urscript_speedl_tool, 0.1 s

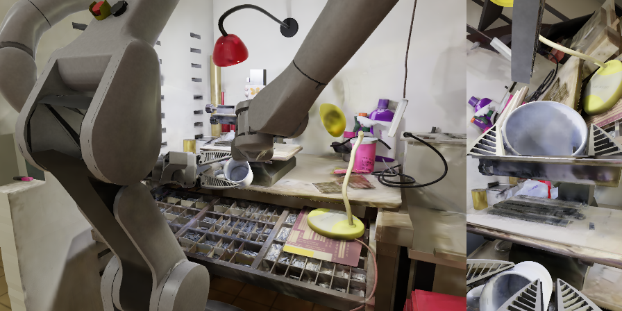R 50 185 855, 4 38 93, 100 -1 -4, 12. L -1 236 888, 97 9 23, 5 84 -53, 83. Camera 320, 0 21 98, 100 1 0

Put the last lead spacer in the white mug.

speedl(in_tool([0.082, 0.173, 0.133, -0.23, 0.19, 0.13]), a=5) # right
rq_move(230) # right
speedl(in_tool([0.000, 0.000, 0.000, 0.00, 0.00, 0.00]), a=5) # left
rq_move(165) # left
